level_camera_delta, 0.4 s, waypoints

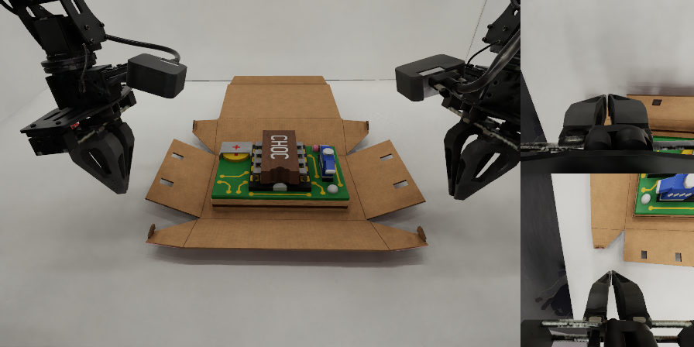R 237 236 291, -13 98 -13, -2 13 99, 0. L -178 233 304, 12 98 -13, 8 13 99, 0. Camera 320, -1 60 80, 100 1 0

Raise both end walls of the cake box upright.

R510520590504508559500 L490520580501491443500
